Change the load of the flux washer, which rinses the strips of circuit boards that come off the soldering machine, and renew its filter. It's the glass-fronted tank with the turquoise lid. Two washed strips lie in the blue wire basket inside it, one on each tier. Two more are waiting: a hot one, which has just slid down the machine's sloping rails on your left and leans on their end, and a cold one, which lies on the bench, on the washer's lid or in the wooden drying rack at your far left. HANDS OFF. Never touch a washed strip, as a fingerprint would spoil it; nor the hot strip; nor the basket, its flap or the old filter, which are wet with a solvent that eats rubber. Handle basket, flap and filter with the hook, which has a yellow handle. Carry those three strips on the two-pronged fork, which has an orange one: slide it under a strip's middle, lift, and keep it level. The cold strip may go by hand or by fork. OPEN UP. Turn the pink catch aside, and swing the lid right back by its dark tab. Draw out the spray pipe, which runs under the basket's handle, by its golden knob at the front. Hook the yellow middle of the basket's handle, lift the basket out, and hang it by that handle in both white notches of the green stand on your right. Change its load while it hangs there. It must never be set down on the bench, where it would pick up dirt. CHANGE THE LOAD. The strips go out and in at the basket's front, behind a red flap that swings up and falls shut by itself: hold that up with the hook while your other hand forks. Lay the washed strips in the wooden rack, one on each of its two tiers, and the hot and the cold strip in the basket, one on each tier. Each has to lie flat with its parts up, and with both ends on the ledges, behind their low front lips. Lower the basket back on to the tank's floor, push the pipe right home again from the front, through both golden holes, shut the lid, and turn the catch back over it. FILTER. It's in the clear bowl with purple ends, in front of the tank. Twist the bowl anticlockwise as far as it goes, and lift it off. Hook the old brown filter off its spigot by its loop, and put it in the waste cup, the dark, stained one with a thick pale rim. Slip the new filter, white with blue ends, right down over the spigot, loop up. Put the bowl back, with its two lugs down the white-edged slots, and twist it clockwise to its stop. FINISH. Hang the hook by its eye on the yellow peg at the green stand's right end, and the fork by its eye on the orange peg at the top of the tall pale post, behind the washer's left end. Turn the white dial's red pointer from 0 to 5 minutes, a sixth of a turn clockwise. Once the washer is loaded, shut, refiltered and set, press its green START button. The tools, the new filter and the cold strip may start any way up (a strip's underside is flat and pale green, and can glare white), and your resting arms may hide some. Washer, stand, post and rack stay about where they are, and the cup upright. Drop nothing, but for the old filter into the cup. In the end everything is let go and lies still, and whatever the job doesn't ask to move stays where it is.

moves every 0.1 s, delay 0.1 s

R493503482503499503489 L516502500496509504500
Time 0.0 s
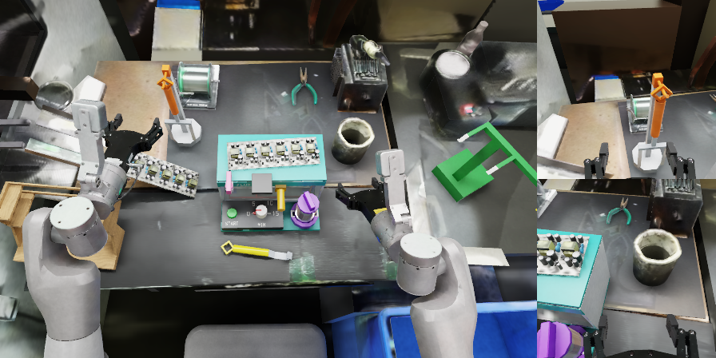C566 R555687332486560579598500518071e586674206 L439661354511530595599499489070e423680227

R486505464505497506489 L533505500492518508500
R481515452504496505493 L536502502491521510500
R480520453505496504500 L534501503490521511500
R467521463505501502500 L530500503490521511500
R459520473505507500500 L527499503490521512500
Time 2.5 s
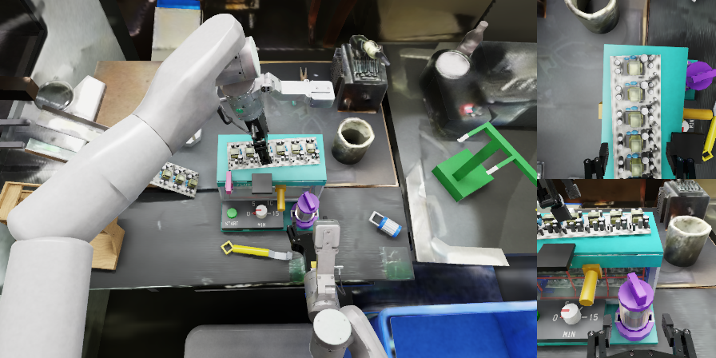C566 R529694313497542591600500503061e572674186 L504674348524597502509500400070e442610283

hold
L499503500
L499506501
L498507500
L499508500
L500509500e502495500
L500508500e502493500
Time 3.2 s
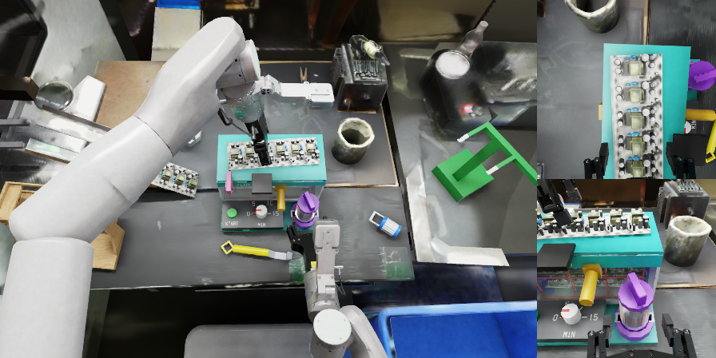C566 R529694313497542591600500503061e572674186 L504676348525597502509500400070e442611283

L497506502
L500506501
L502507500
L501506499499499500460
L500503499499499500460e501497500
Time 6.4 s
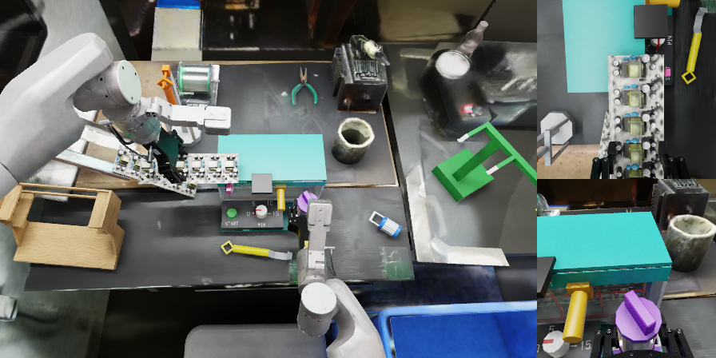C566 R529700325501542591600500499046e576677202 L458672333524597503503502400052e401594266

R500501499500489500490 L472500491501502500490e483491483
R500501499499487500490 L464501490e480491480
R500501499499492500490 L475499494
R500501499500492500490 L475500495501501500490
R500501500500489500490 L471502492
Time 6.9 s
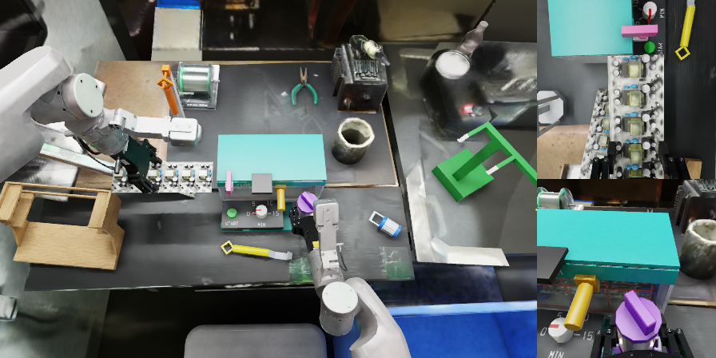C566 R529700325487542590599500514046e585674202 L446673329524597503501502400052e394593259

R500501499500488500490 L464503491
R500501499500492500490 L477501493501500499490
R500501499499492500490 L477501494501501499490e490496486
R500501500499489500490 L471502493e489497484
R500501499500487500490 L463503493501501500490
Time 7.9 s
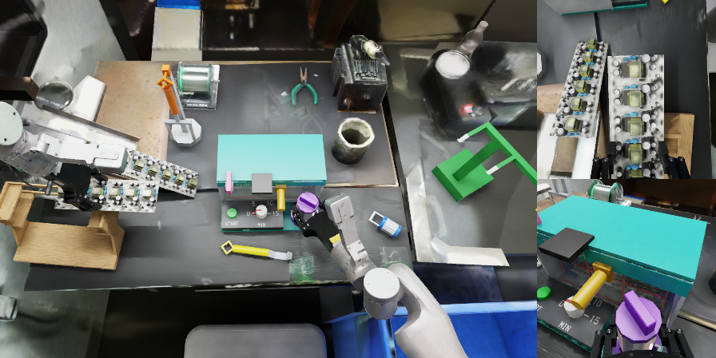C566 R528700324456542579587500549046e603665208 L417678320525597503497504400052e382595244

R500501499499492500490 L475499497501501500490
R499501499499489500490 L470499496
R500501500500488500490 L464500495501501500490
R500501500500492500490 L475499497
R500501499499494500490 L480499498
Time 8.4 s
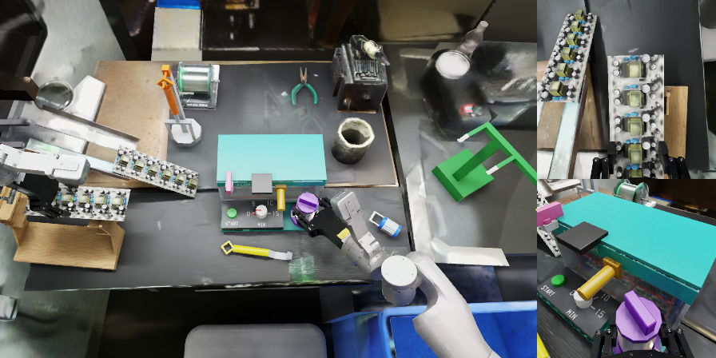C566 R528700324443542571577499563046e609660212 L403679317525597503495505400052e379598239

R499501499499494501490 L481498498500501500490
R500501500500494501490 L481498498
R500501500500495500490 L485498499501501500490
R499501499500496500490 L488499499
R499501499499497500490 L490499499
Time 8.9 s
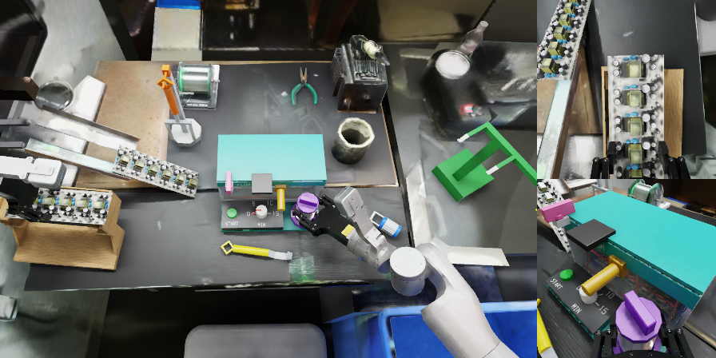C566 R528700324436542564571500571046e611658215 L395679316525597503493505400052e378599237

R499501499499497500490 L492499500
L492499499
R500501499500498500490 L492499499
R500501499500497501490 L492499499500501500490
L495499500
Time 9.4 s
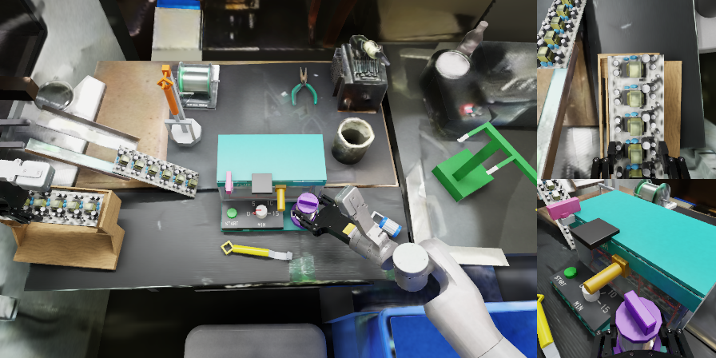C566 R528700324433542561567499574046e612657217 L391679315525597503493505400052e377600236

R499501500499491500490 L498499501
R499501499499484500490
R499501499500485500490
R499501500500490500490
R499501500500491500490
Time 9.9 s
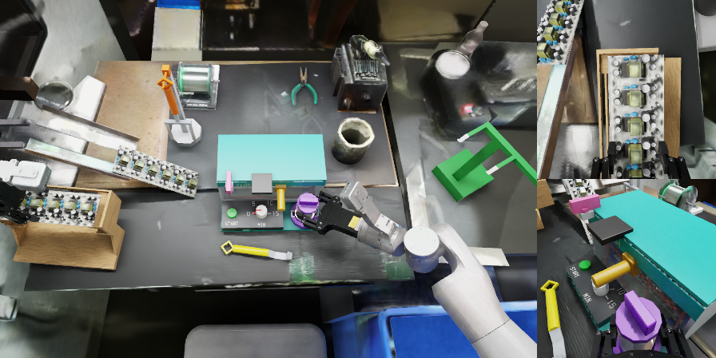C566 R528700324423542548552500585046e613655222 L389679315525597503493505400052e377600236

R499501499500491500490
R499501500499495500490
hold
hold
hold
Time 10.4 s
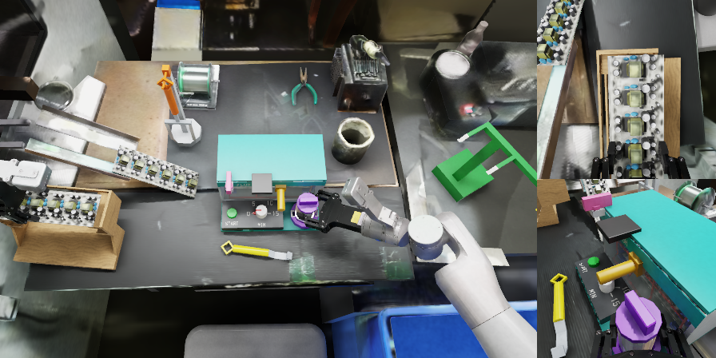C566 R527700324419542540544500590047e612655226 L390679315525597503492505400052e378600236

hold
L500503504
L499505507
L498506507499500500490
L499507504498499500490
L499508503
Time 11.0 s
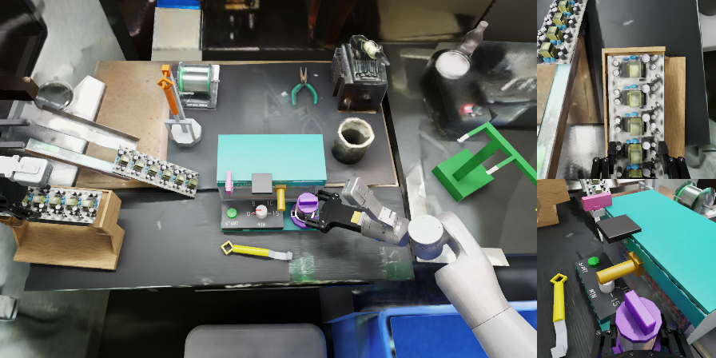C566 R527700324419542540544500590047e612655226 L389680317525597502492505400052e379600239

L499507501498500501490
L499507501
L500508500498500500490
L499507499
L499504499499500500514
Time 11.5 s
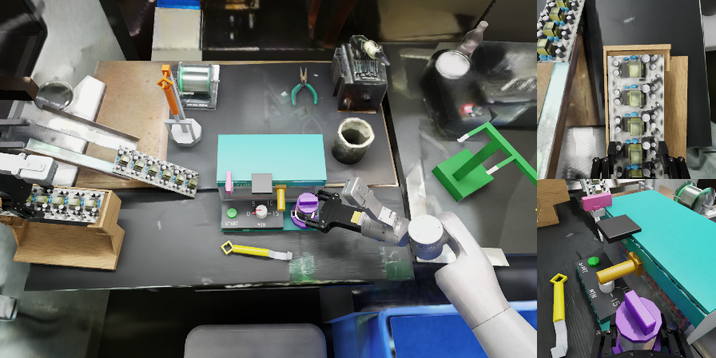C566 R527700324419542540544500590047e612655226 L389683318525597500492502400052e380600242

L500502499500500501508
L500502499500500501506
hold
L498501499
hold
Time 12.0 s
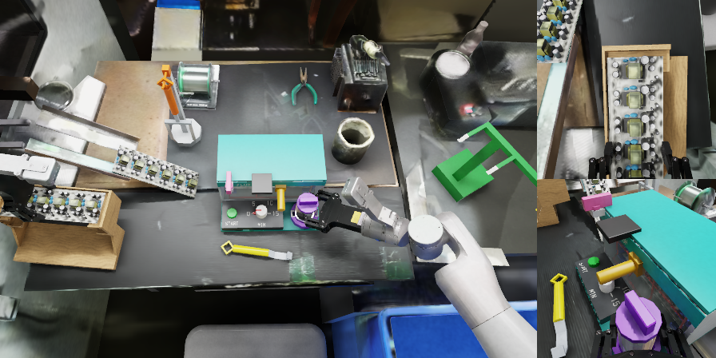C566 R527700324419542540544500590047e612655226 L389684318525597500492502400060e380600242

hold
hold
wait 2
R500500500500501500490 L500489500503500500500
R500499500500503500490 L500478500506500500500
R500497500 L515479499505500497469
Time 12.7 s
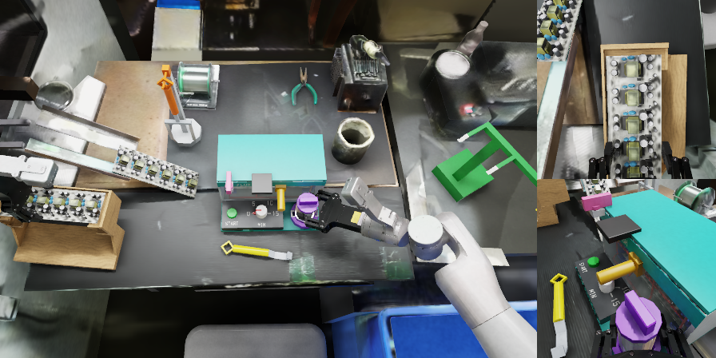C566 R527700324419542541545500589047e612655226 L389682318524597502492504400060e379600240

R500495500 L531486497502500495469
R499493501 L538491495500500495479
R499493501 L524494497500500497495
R499493501 L525495497500500496500
R499492501 L532496496500500494500
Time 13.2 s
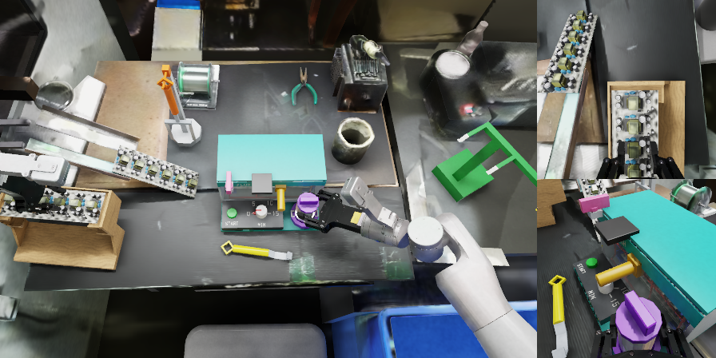C566 R528699324420543542546500589047e613654225 L401676316530595505494507400030e378599236

R499491501 L538495494500501494500
R499493501 L523497496500500496500
R499488501 L524500495500501495500
R500484501 L531503493499501493500
R500480502 L537505490499502493500
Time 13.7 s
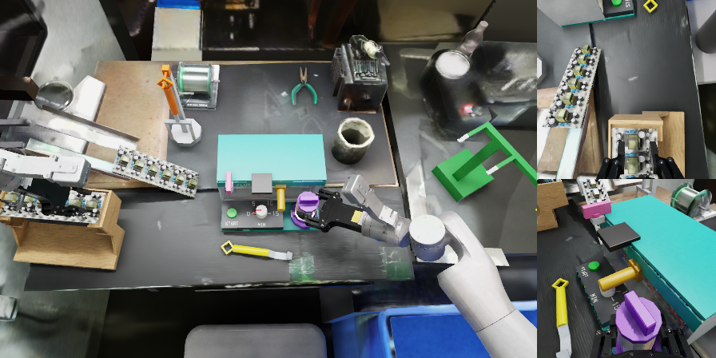C566 R527696323420543541546500589047e614653225 L416675315539592505494508400030e377599235

R501486502 L523504493499501496500
R501484502 L522508492499501495500
R501481502 L528513492499502494500
R501477503 L534517489498503493500
R501484503 L522510492498502495500e501508505
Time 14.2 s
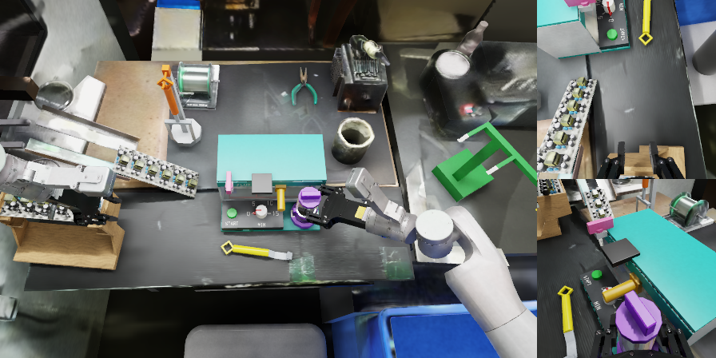C566 R527688323420543541546501589047e616651225 L432680311549587503493508401030e377601236

R501484502 L522511494498502497500e502507507
R501481502 L528515497499502497500
R501476503 L535518494498503496500
R501483503 L522512495498502497500
R513486501501502501490 L523511495498501497500
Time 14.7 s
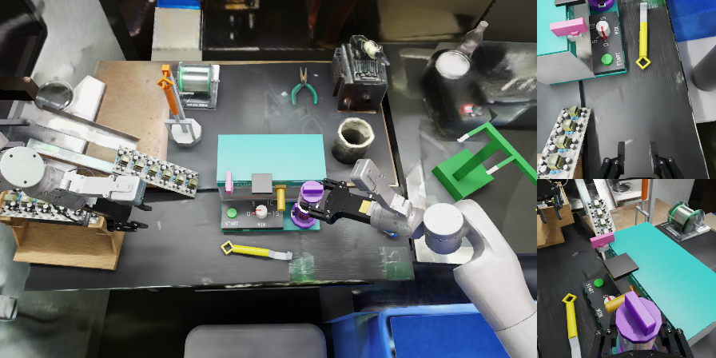C566 R527681323420543541546500589047e617648225 L443685310554584501490507401030e379603241

R526485499501504501490 L530512496499500497500
R534484499501505500490 L536514493498501496500
R522491498500504499490 L524509494498501497500
R521501502500503499490 L522511493498501497500
R525506505500503500490 L529514492498500495500
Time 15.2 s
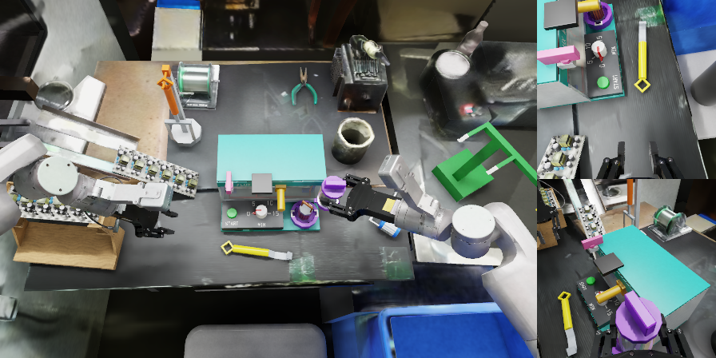C566 R538675323422542546550500586047e622641221 L455690309558581500491506401030e382605246

R534508508500505500490 L535517488497501495500
R522505505500504500490 L522511491497501497500
R513513509500505500490 L522512491498501497500e504513508
R509521515500507501490 L527516492498500496500e506517510
R510528517500508502490 L533521487496501495500
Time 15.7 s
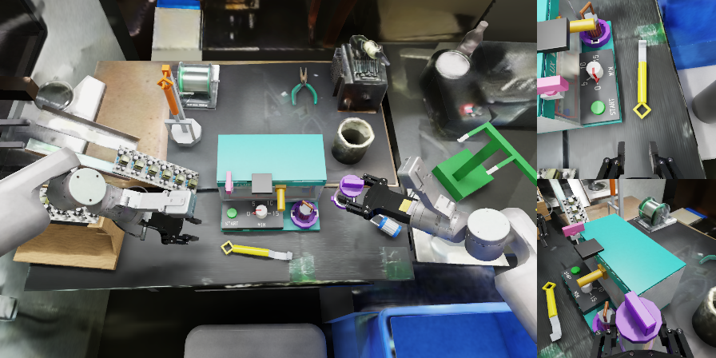C566 R549682327426543552557500582047e622641219 L470698306564577498491504400030e385609252

R505516512500505501490 L521513491497501497500
R504516513500504501490 L520514493498501498500
R505518518501504501490 L526516495
R505522518500505501490 L528518491497502498500
R503514516501504501490 L522514493497502499500
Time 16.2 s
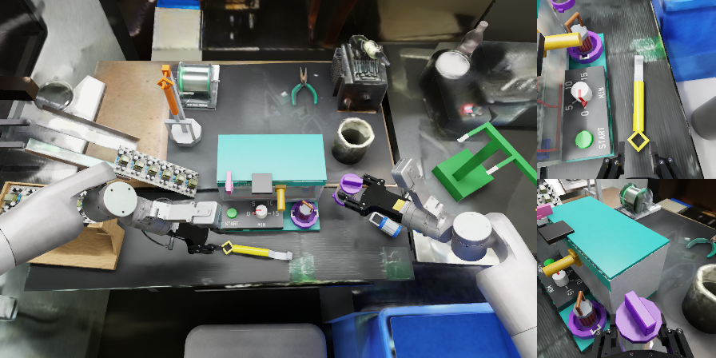C566 R551694334430543557564501577047e618648221 L482705303567574494490501401030e389614258

R502511513501503501490 L511507497
R502511511 L505502498
R502509509501502501490
R501507508
R501505507501502500490
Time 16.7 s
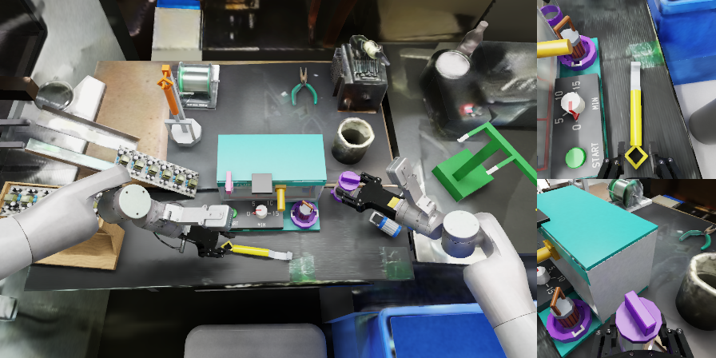C566 R552700338432543559566501575047e615652223 L484707302567574493489500401030e392616261

R501504506
R501504504
R500505503
R500505502
R500502502
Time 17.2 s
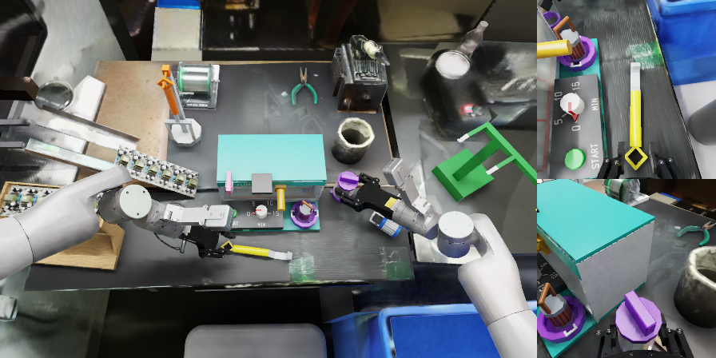C566 R552703339432543560567500575047e613654224 L485707302567574493489500401030e392616261

R501500502500501501516
R501500501500501501516
R501500501500501501513
hold
R501499502
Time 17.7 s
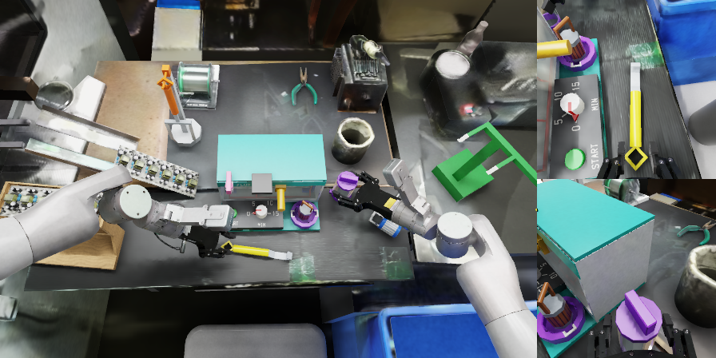C566 R552704339432542560567501574061e613655225 L485707302567574493489500401030e392616261

R500499501
hold
hold
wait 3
L504507500
L508513499500502499500
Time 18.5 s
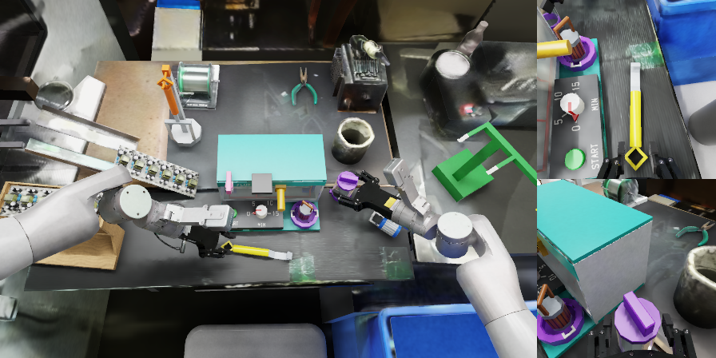C566 R552703340432542561567501574061e613655225 L485707302567574493489500401030e392616261

L509514497500503499500
L506512498
L504508499
L504507499
L504506499
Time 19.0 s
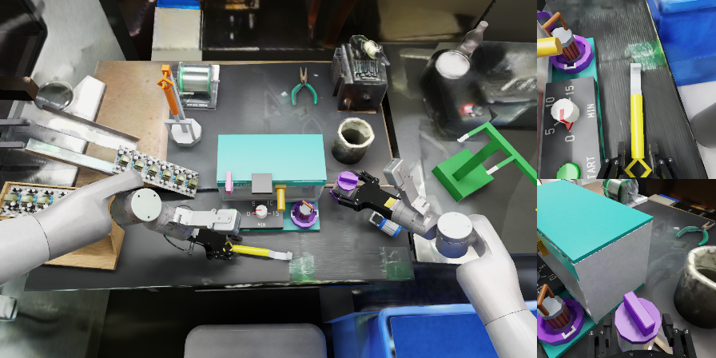C566 R552703340432542561567501574061e613655225 L489713302568573492488500401030e396619264

L505506498
L505506498
L505506498
L502504499
L501502500500501500470
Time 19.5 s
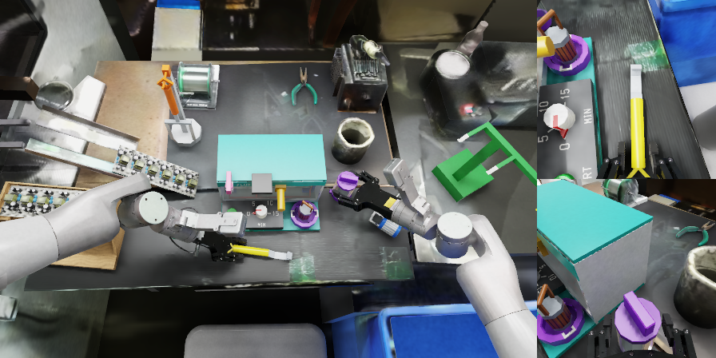C566 R552703340432542561567501574061e613655225 L491715302568573492487500401030e397621265

L500501500500501500470
L500500499500501500482
L499500499500501500485
L499500499500501500485
L500500500500500500485
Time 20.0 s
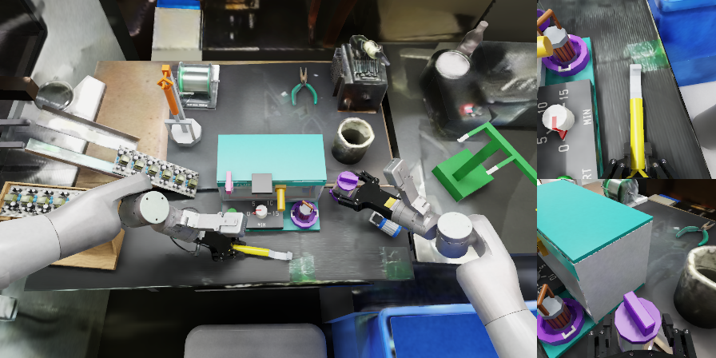C566 R552703340432542561567501574061e613654224 L491715302568573491487500401016e397621266

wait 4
L502485498498499500490
L503470496497498499490
R513492488 L513459500490494498490
R526484476 L521459502482490497490
R524485474508503493500 L526459504480489497490
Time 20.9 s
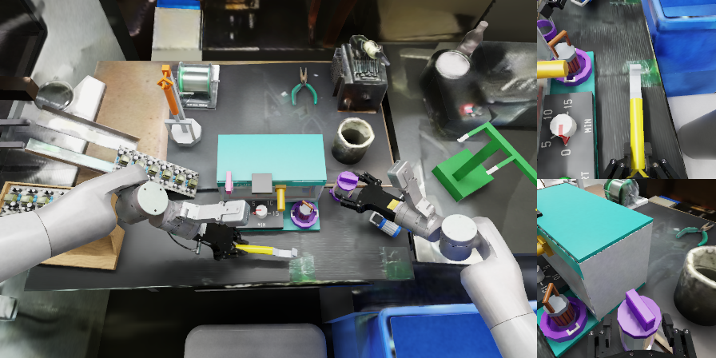C566 R557699336432540561567501574061e615651220 L495703300570569485495483402016e397618265

R511490475516505487500 L524461504480489497490
R496493473518504486500 L524462505480489497490e508503506
R492494475517505485500 L523463506479489498490e508505506
R487492478518505486479 L523464506479488497490
R484488479519505487479 L523465507479488497490
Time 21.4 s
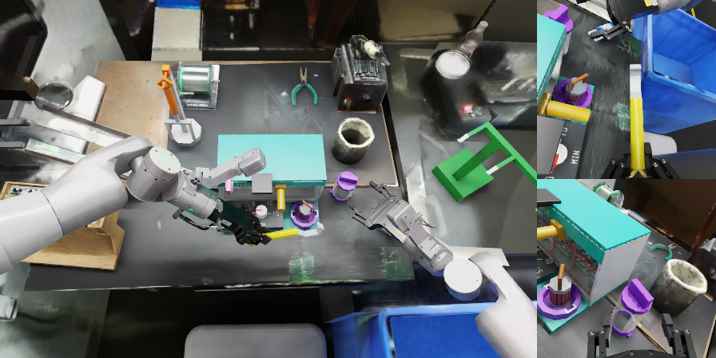C566 R559693328448532579570464561058e621643208 L506686301577559476512450414016e401617268

R484487480519506488485 L521467509479488498490
R482487479518506488500 L521468509479488497490
R482487479518506488500 L519470509479489497490
R483485480519506488500 L518472509479489497490
R482485480519506488500 L516474512479490497490
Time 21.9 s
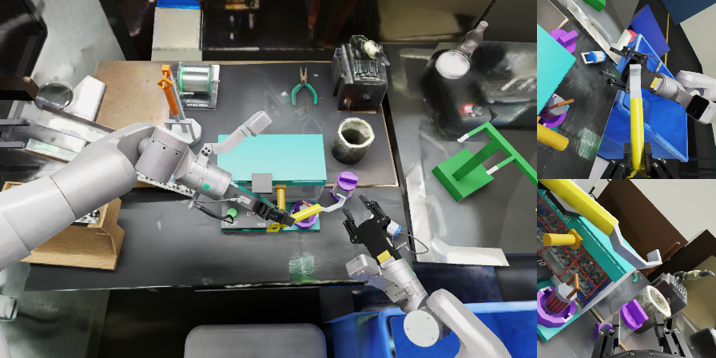C566 R551683318464507593560426529041e617646198 L517667306587542474524418448016e405618272

R480484479519506488500 L514477512478491497490
R476481479519506487500 L508487509487494499490
R474480480519506487500 L502497503497498500490
R472480483520506488500
R471481485520506488500
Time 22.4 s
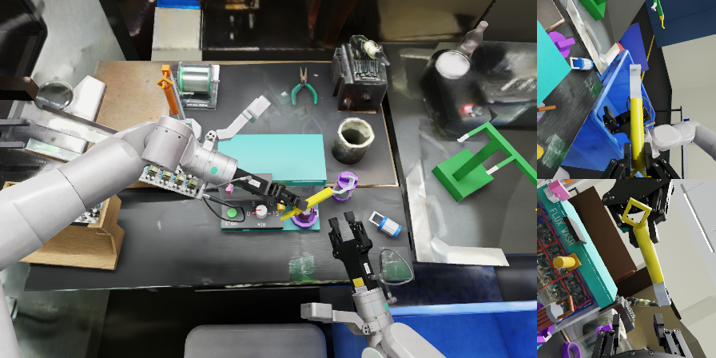C566 R541674308471482594543410496041e610654193 L521662309590535473526409467016e408619273

R472482487520506488500
R474482488520507487500
R485490494511504493500
R495498500 Le502494501
Le502494501
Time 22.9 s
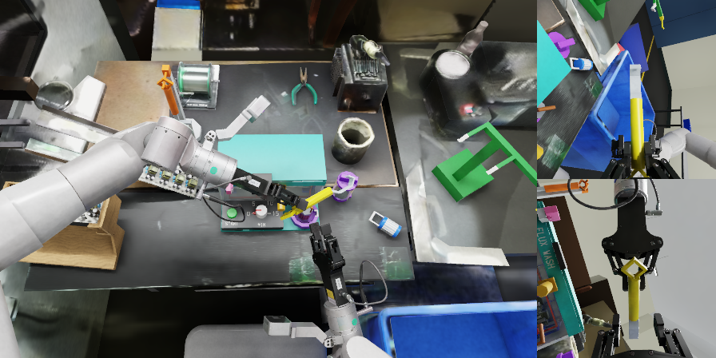C566 R530666302474461588526409467041e601663193 L521662309590534474525409467016e408618273

hold
hold
hold
hold
hold
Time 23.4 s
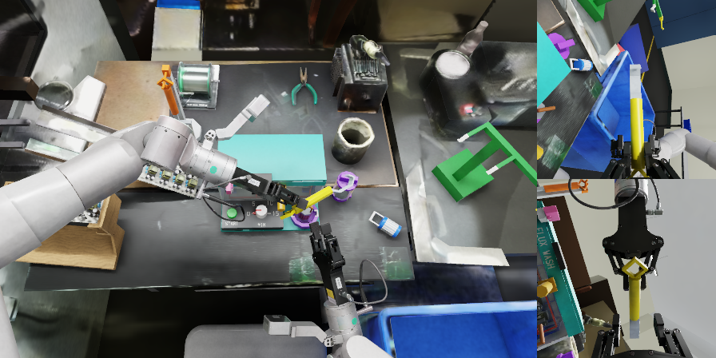C566 R530666302474461588526409467041e601663194 L521662309590535474526409467016e408617273

hold
hold
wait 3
R501496511501497499500
R501494521502495498500
R502493519503496498500
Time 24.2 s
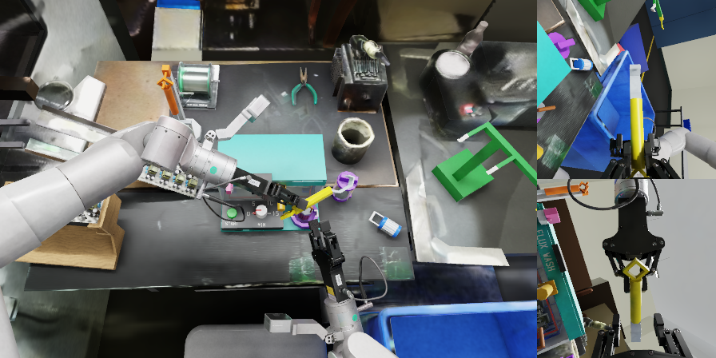C566 R530665306471460587526409467041e601663196 L521662309590535474525409467016e408617273

R500493515502498499500
R498494514501498499500
R498494513
R499495511
R499497508
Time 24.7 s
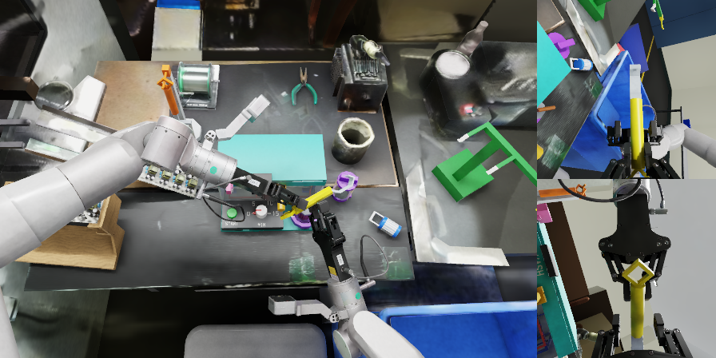C566 R529663311467459585526410466041e602664201 L521662309590535474525409467016e408617273

R499497506
R498497506
R498497507
R498496507
R498497505
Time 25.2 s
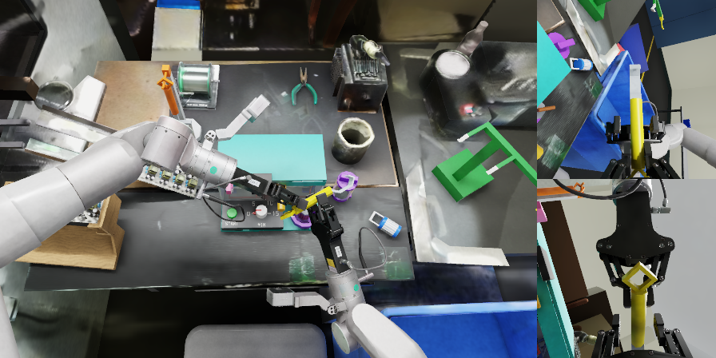C566 R528662315467459585526410466041e601665203 L521662309590535474525409467016e408617273

R499499503500500500460
R500500501500500500460
R500500500500500499472
R500500500500500499485
R500500500500500500485
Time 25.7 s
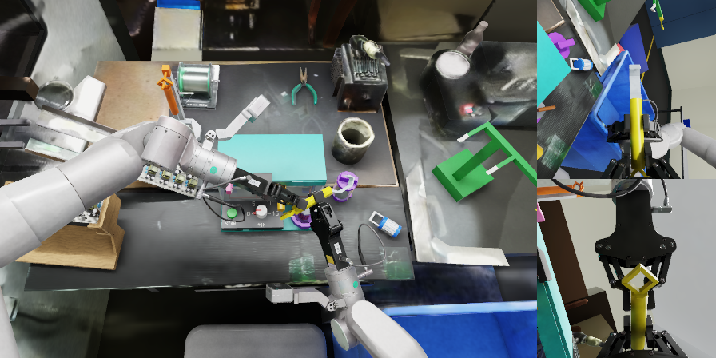C566 R528661316467459585526410466016e601666204 L521662309590535474525409467016e408617273

R500500500500500500485
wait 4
L500500500500500500521
L500500500500500500521
L500500500500500500518
hold
hold
hold
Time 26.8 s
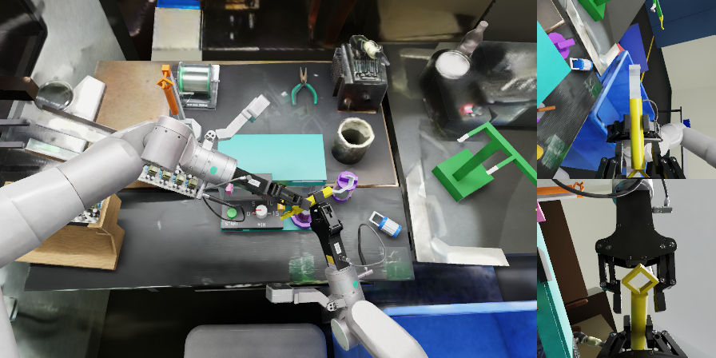C566 R528661316467459585526410466016e601666204 L521662309590535474525409467035e407617273

hold
L484494505
L468488510
L464493516508495503500
L469501515514492505500
R501504499496500507490 L472506509518492506500
R502507499493501515490 L472508509520491507500
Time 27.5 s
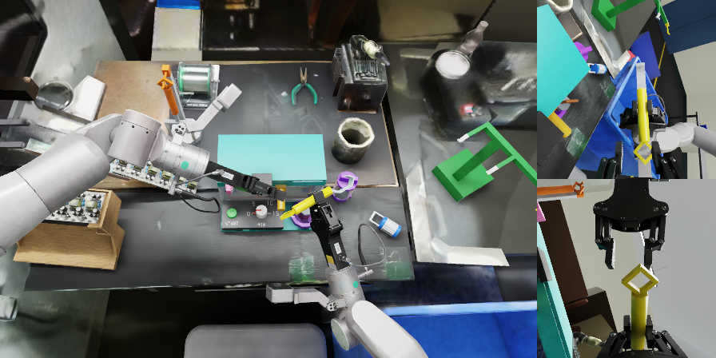C566 R528661316468459585528410467016e601666204 L508660313590542484532415457035e399614267

R505508497492500519490 L472509508520491508464
R507508497491499519490 L472509509520491508464
R510507498491498517490 L474510508520491507476
R511506498491497517490 L476510507519491507500
R509505499491498517490 L475512504519491507500
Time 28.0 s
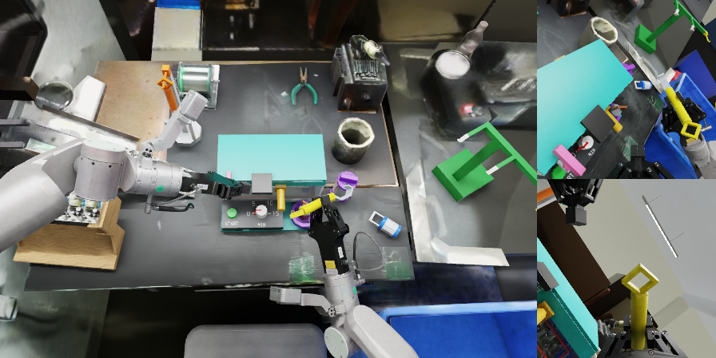C566 R531665315478465591555418482016e597667199 L494665319582554517551441437000e386612253

R506504500491499517490 L474512503520491507500
R503504500490500518490 L471514502519490506500
R503504500490501518490 L470515501519490506500
R507505499490500517490 L474518501518490507500
R512506499490498517490 L479520501518491507500
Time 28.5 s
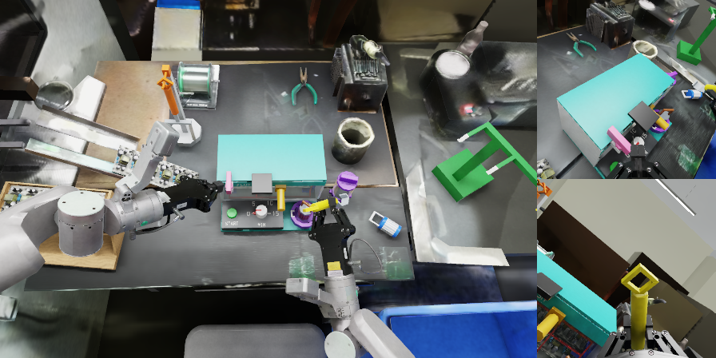C566 R534668316486477596578437496016e596666194 L481670322569551551569475432000e378614240

R518508498490497516490 L486522501518492507500
R521510498490495516490 L490524501518491507500
R517512497489497516490 L497517498509495504500
R513512497489499515490 L501511494e500508499
R500510498490503515490 L500503499e499505497
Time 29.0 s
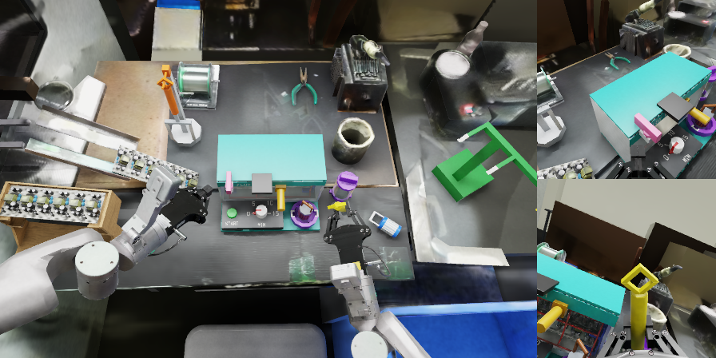C566 R543675315486495599594467512016e598663190 L475677324556542571578500438000e377618237

R493509499490506514490 L499502499
R482507500491509516490 L498502499
R478505501492511516490 L498501500
R473505502492511516490
R472503502493512516490
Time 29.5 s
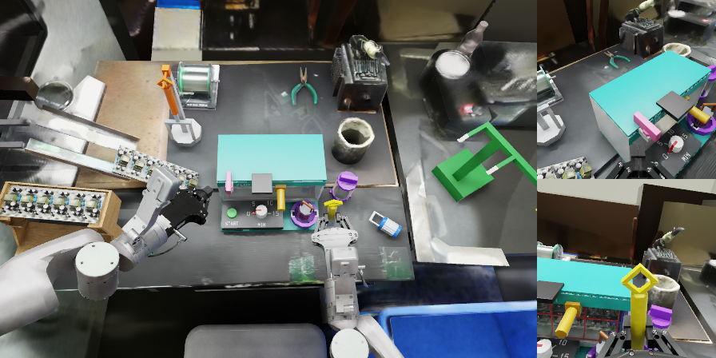C566 R537679315499509600599489502016e588668187 L475678323556542571578500438000e377619237

R482501502496507510490
R491499501499502504490
hold
hold
hold
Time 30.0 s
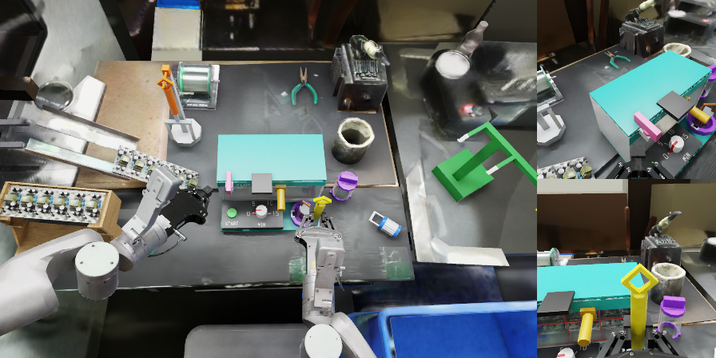C566 R532679315506514599600499494016e576673188 L475678323556542571578500438000e377619237

hold
R499501507 L508506502
R499502514 L515511505
R500501514 L520509502
R501499512 L519506498
R501500510 L519502496
R502500510 L518501496
